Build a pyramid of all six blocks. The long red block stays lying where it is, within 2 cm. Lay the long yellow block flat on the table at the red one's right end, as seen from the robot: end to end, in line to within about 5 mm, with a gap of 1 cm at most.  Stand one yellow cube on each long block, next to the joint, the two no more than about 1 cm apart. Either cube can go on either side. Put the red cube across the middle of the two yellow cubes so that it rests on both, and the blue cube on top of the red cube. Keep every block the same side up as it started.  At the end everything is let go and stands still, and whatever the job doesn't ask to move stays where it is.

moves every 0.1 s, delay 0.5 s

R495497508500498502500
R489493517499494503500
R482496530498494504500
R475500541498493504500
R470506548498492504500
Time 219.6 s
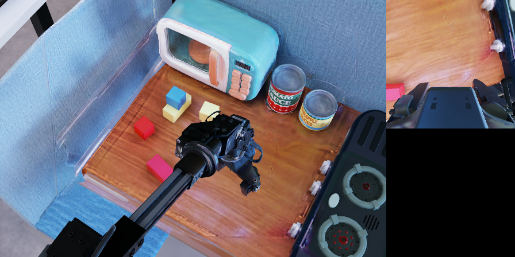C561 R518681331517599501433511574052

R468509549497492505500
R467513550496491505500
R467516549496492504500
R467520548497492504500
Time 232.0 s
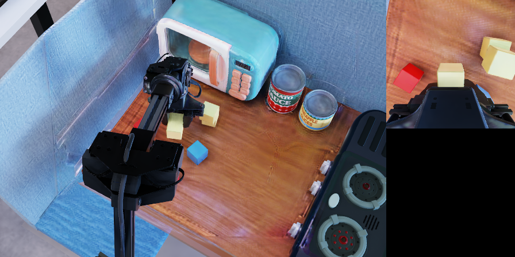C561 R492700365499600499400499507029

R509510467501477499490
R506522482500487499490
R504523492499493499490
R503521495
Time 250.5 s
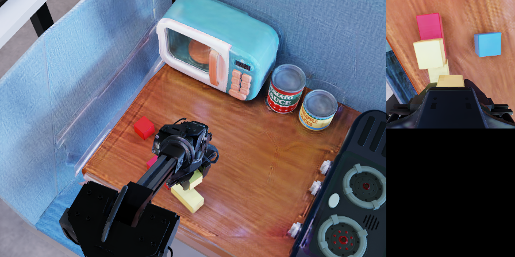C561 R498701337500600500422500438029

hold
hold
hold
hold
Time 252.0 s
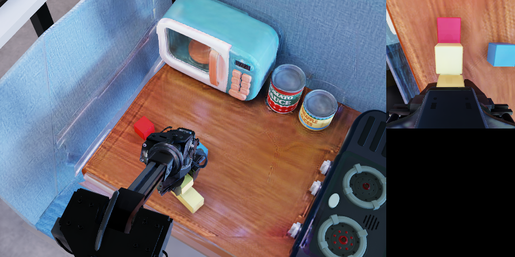C561 R495702336501600502429503430029

R500503499
R500503499
R500503499
R500503499
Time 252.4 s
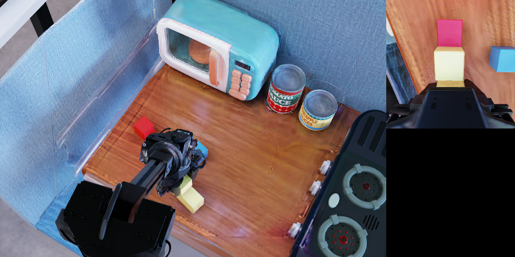C561 R494704337501600502429502429029

hold
hold
R500501499500501501523
R500501499499501501523
R499500500499500500516
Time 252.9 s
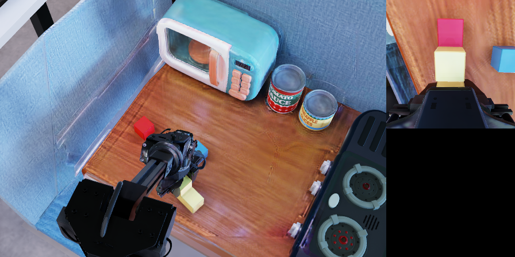C561 R494705337501600501429502430029

hold
hold
hold
R500486503502500500500
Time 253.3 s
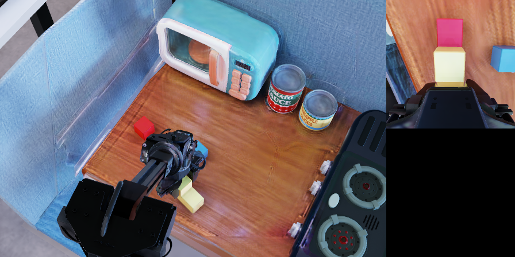C561 R494705337501600501429502430042

R500475505
R496464511
R491458517
R479474532
R469494545501498501500
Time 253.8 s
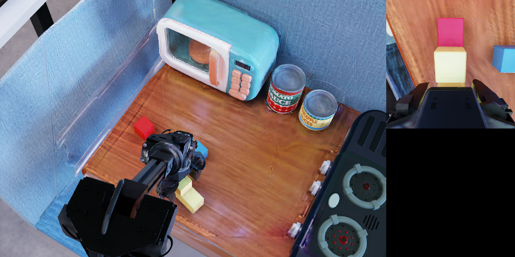C561 R494706336501600500428501430050

R465510549499496502500
R464519547498497502500
R469524540499498501500
R473527533
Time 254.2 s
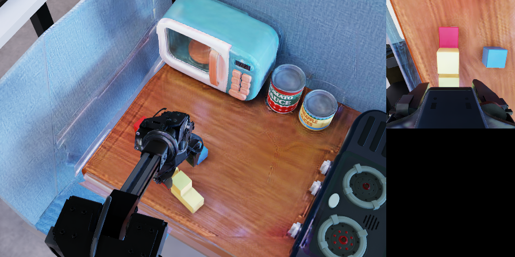C561 R492693341502600501428502431050

R483524521499498501500
R489519512
R494510506
R497503503
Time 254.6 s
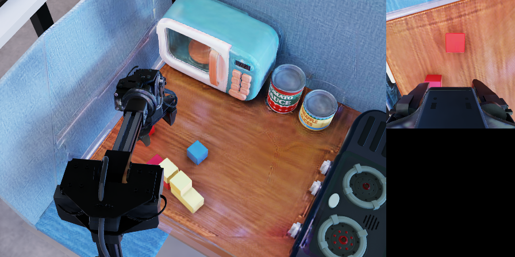C561 R481695361501600503430503429050

R497500502
R498499502
R498499502
R498500502
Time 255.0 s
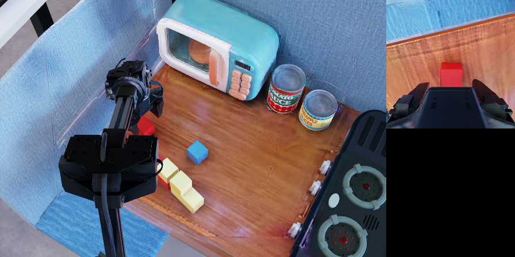C561 R476704368501600500431501427050

hold
hold
hold
hold
R500508498
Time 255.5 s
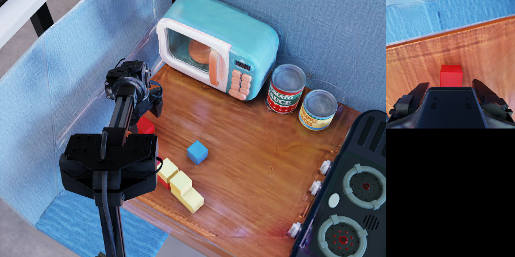C561 R476704369500600500431500427050

R500516496499500500500
R500520495
R500520495
R500515496
R500510497
R500506497
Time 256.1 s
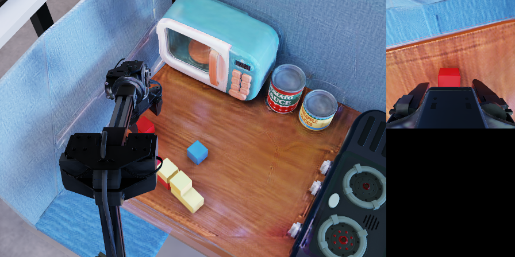C561 R475705370500600503431502427050

R500503497
R500502497
R500501497
R500501497
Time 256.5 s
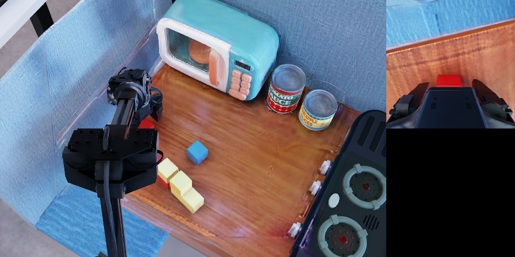C561 R475711370500600502431502427050

R500502497
hold
hold
hold
hold
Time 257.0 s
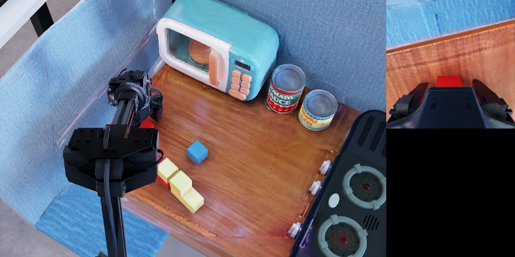C561 R475712370500600502431501427050

R500500500500500500465
R500500501500500500465
R500500500500500500479
R500500500500500500487
R500500501500500500487
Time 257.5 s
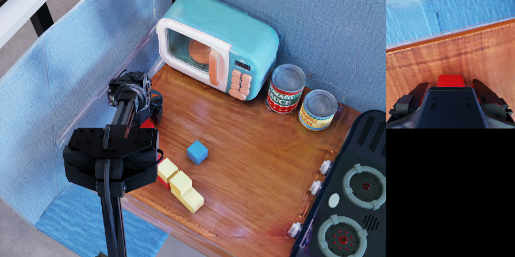C561 R475712369500600501431501427050

R500500500500500500487
hold
hold
R500485502
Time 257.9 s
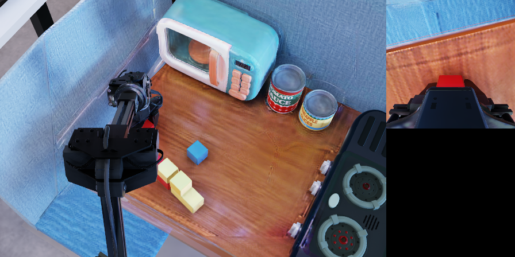C561 R475712369500600501431501427029

R500470503502500500490
R509461489501501500490
R518453477
R528460461501501499490
R536470452502502499490
R535481453502502499490
R531489457502503499490
R522496469
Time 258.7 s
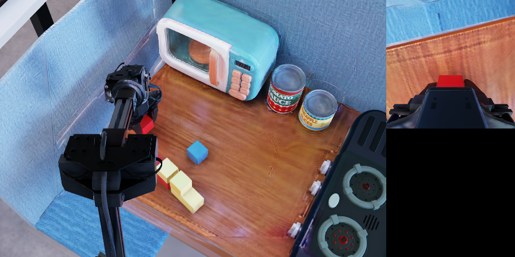C561 R476703366500600502431501428029

R517499479
R510500490
R506498497
R504498500
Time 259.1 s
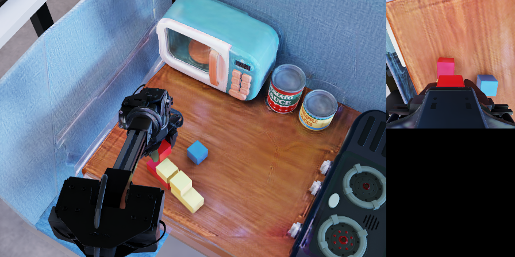C561 R486694347500600500429500430029

R503498500
R503498500
R503498500
R503498500
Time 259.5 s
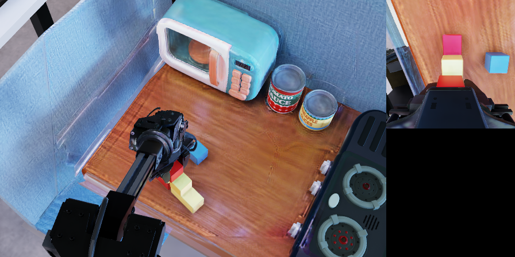C561 R490695340499600500427500432029

R502499500
hold
hold
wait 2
R500503499
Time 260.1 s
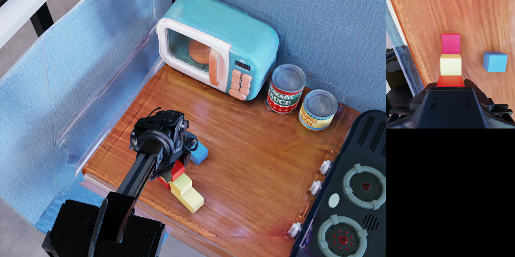C561 R491694340500600501428501431029

R500506499
R500508499499500501490
R500509499
R500507499
R499507498
R499508498
R499506499
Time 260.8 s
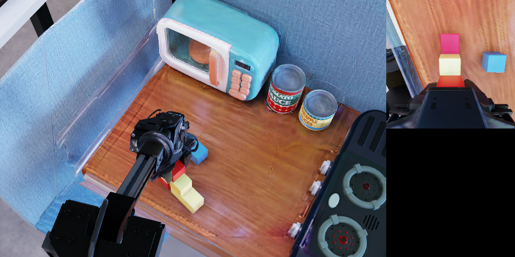C561 R491695340501600503428502431029

R499504499
R499503499
R499503499
R499503499
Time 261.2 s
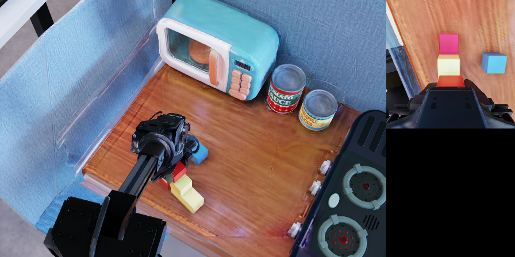C561 R491696340501600503428503431029

R499502499
hold
R500501500499500500522
R500501500499500500522
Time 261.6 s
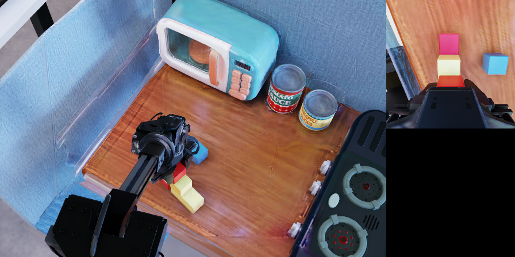C561 R491697340501600503428502430029

R499500500499500500516
hold
hold
hold
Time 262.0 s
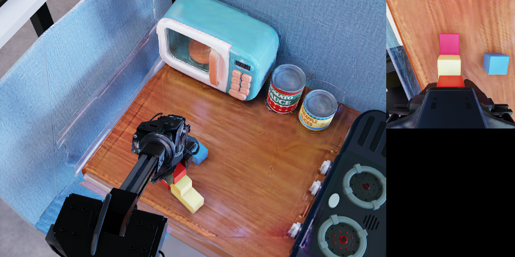C561 R491697340501600502428502430032

R501488502501500500500
R501477504502500500500
R503465507
R506455512502501500500
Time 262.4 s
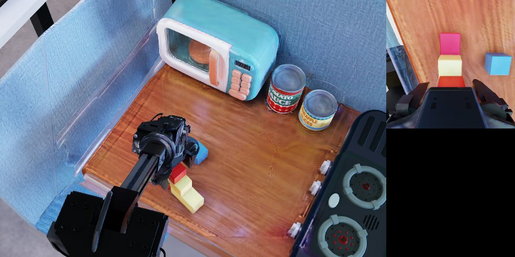C561 R491698339500600501428501430050

R515469525
R523485537501500500500
R522516534
R517542526499500501500
R509549513
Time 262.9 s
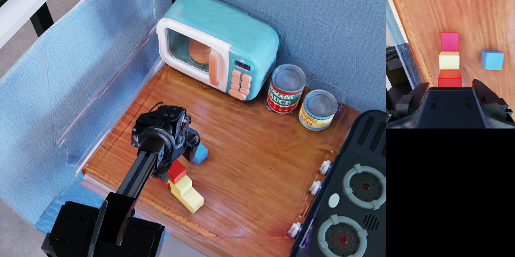C561 R492690340500600500428500431050

R504547504498500501500
R502533500
R502524498497499500500
R502512499
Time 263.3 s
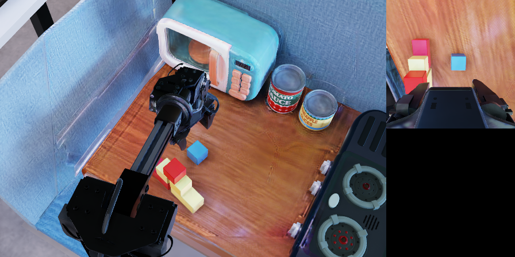C561 R500687353501600502428502430050

R501505499
hold
hold
hold
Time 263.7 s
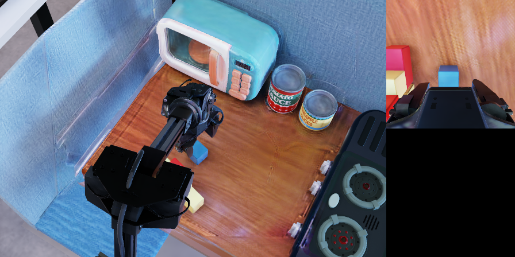C561 R502702356501600502428502430050

R501508499
R501514499
R500518498
R500519498
R501514499
R500509498
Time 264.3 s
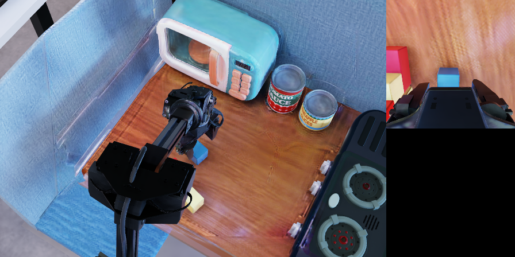C561 R502704357501600501428502430050

R501504499
hold
hold
hold
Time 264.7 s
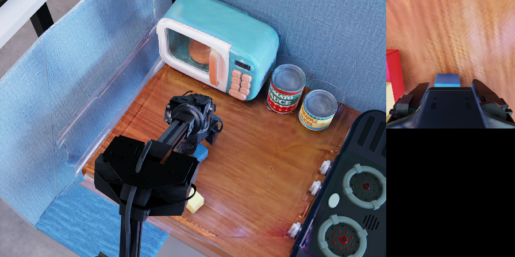C561 R502710356501600501428501430050

hold
R500501499500500500466
R500501499500500500466
R500500500500500500479
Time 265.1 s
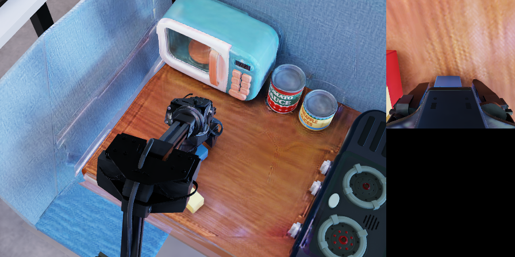C561 R502712356501600501428501430050

R500500500500500500488
R500500500500500500488
R500500500500500500488
R501488502
R502475504502500499490
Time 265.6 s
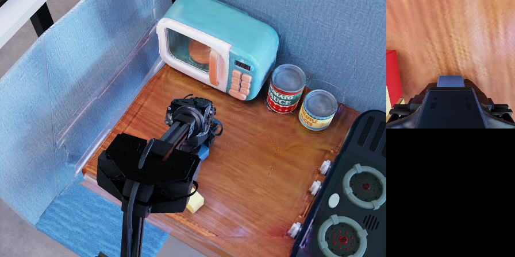C561 R502712356501600501428501430029

R500462504502500500490
R499450504
R499443504503501500490
R499441503503501500490
R487455486502501500490
R475471469
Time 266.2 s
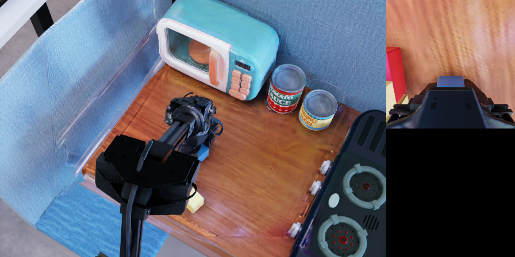C561 R502709355500600499429500430029

R472487464
R474497468502500501490
R482503478
R490505487502500499490
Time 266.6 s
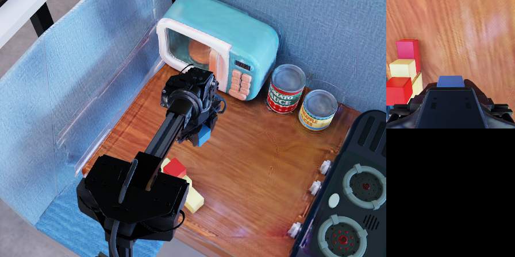C561 R502689355501600500429501430029

R494503495
R496499500
R498497502
R498497502
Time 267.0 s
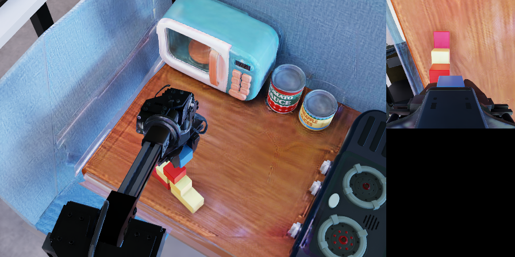C561 R494686342500600499429500430029

R498497502
R498497502
R499497501
R499498501
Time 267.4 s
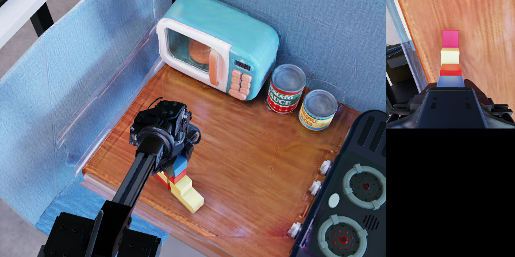C561 R492688339500600500429500430029

hold
hold
hold
R500503500
R500506500
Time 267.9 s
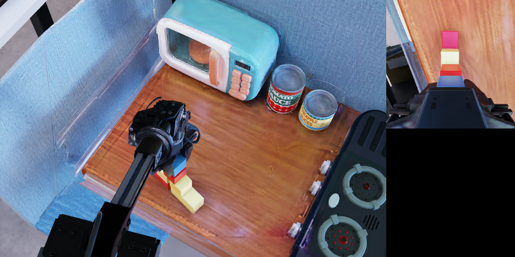C561 R491687339501600501428501430029

R500508499498500500490
R500509498
R500508498
R499508498
R500509498
R500507497
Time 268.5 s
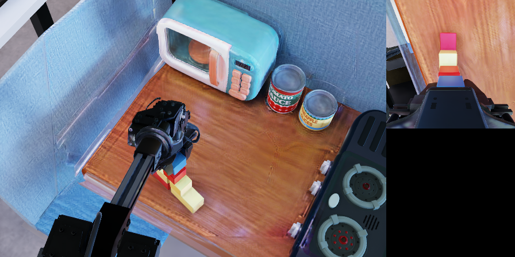C561 R491687340501600503428503430029

R500505497
R500503499
R500503498
R500504498
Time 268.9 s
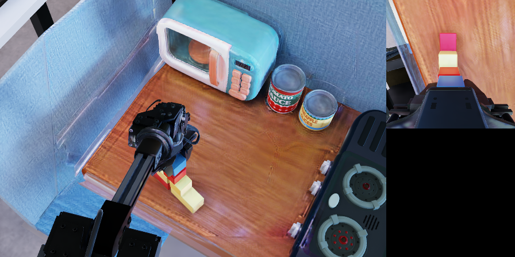C561 R491689340501600503428503431029

R500503498
R500502499
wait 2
R500501499499500501523
R500501500500500501523
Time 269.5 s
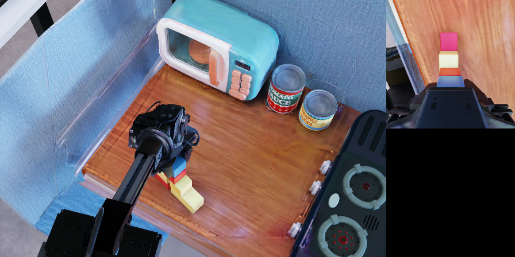C561 R491690340501600502428502430029

R500500500500500500515
hold
hold
hold
R501488501501500500500
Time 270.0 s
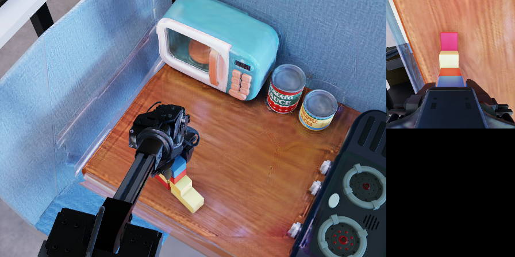C561 R491690340501600501428502430042

R501477503502500499500
R499467503502500500500
R498459504503499501500
R499467503503500501500
R500477502
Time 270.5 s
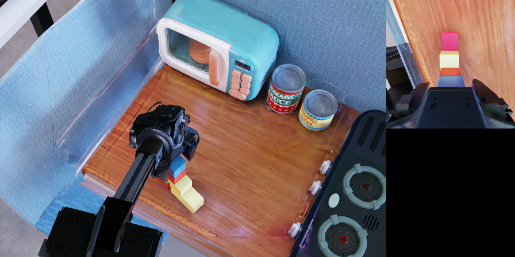C561 R491691340501600501428501430050

R499487501
R499493501
R498496501
R498496501
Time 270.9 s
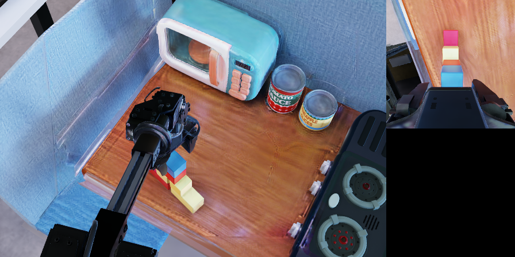C561 R491680339501600500428501431050

R498496501
R499496501
R499497501
hold
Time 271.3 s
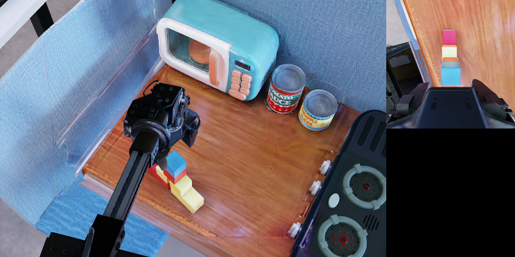C561 R491676340501600501428502431050

hold
hold
hold
hold
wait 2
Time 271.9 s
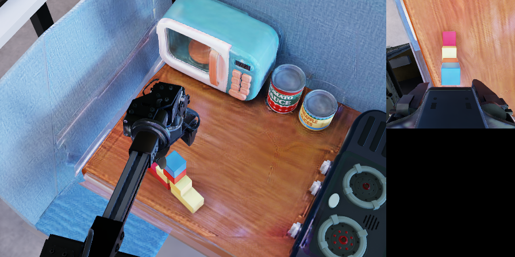C561 R491676340501600502428502431050

hold
hold
hold
hold
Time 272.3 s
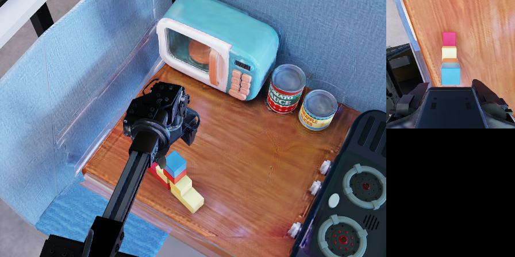C561 R491676340501600502428502431050

hold
hold
hold
hold
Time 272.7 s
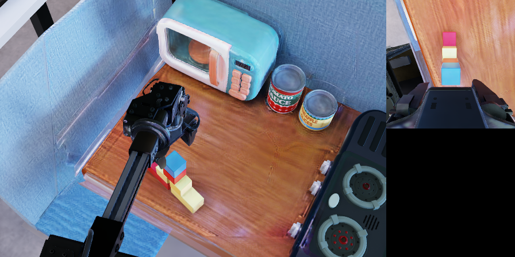C561 R491676340501600502428502431050

done
